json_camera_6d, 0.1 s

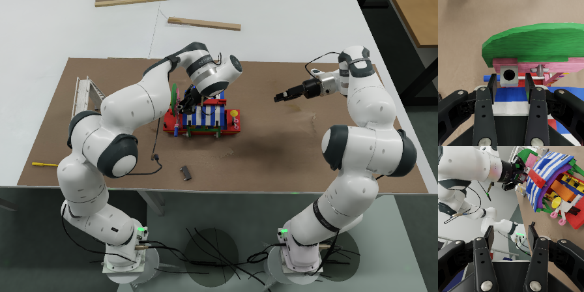R 236 -193 1059, -96 27 4, 5 4 100, 52. L -160 -165 1132, -65 35 68, 1 -89 47, 40. Camera 1126, 2 -46 -89
{"right": {"position": [0.236, -0.193, 1.059], "rotation": [-0.271, -0.961, 0.050, 0.053, 0.037, 0.998], "gripper": 0.052}, "left": {"position": [-0.160, -0.165, 1.132], "rotation": [-0.763, -0.310, -0.567, 0.014, -0.885, 0.465], "gripper": 0.040}}

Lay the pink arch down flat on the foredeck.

{"right": {"position": [0.236, -0.193, 1.059], "rotation": [-0.272, -0.961, 0.050, 0.053, 0.037, 0.998], "gripper": 0.052}, "left": {"position": [-0.162, -0.165, 1.129], "rotation": [-0.764, -0.308, -0.568, 0.013, -0.886, 0.463], "gripper": 0.040}}
